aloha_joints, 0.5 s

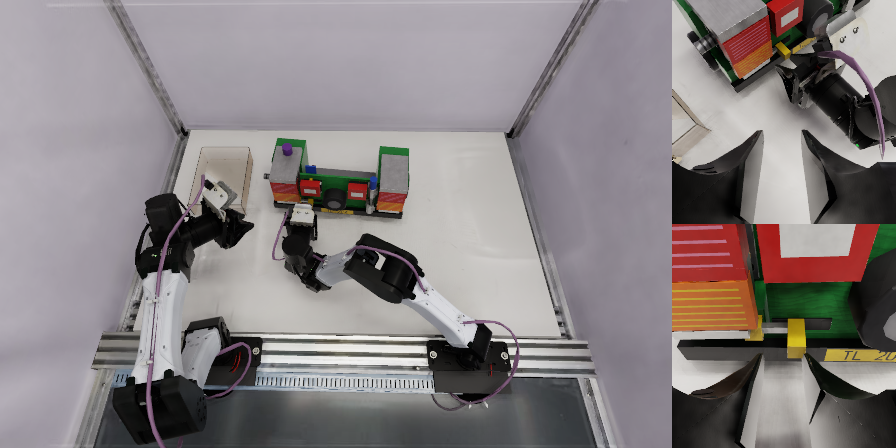R joints 64 144 83 62 68 -1, 381 113 59, 100 -7 1, -7 -100 -1, 33. L joints 12 48 42 -27 52 27, 258 237 218, 68 -65 -34, -69 -72 0, 32. Camera -173 12 956, 50 1 -87, 2 -100 -1
[0.213, 0.843, 0.737, -0.478, 0.903, 0.475, 0.36, 1.116, 2.511, 1.454, 1.074, 1.185, -0.009, 0.37]

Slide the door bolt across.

[0.213, 0.843, 0.737, -0.478, 0.904, 0.475, 0.37, 1.230, 2.162, 1.069, 1.018, 1.240, 0.061, 0.36]
